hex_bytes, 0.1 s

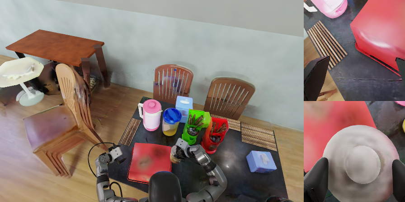R 174 937 429, -60 74 31, 48 3 88, 57. L -170 992 447, 59 56 59, 50 32 -81, 81. Camera 1151, 2 74 67, 100 -2 0

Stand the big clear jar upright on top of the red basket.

8F779187D8577FE78A6D4800800800800800800000
